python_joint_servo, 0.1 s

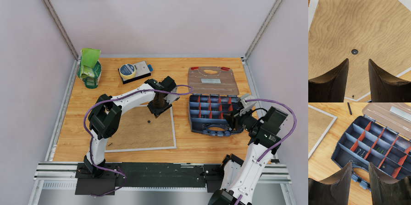R joints -36 38 43 -51 -57 -41, 208 -291 225, 79 47 -40, 51 -86 1, 30. L joints -46 118 94 -58 0 8, 280 28 78, 10 -11 -99, -80 -59 -1, 30. Camera -155 14 969, 49 2 -87, 1 -100 -2
right.servo_j([-0.620, 0.656, 0.751, -0.887, -1.000, -0.715])
right.gripper.move(0.030)
left.servo_j([-0.797, 2.059, 1.644, -1.005, 0.000, 0.143])
left.gripper.move(0.030)

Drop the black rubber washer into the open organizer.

left.servo_j([-0.769, 2.040, 1.585, -1.101, -0.032, 0.163])
